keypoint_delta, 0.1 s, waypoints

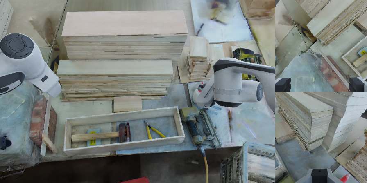R 303 859 587, -52 67 53, 60 -16 79, 0. L -360 630 466, -26 91 32, 76 40 -52, 77. Camera 1059, 0 84 55, 100 0 0

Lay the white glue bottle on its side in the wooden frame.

R504504498492502489508498511 L501500501504501497496499500
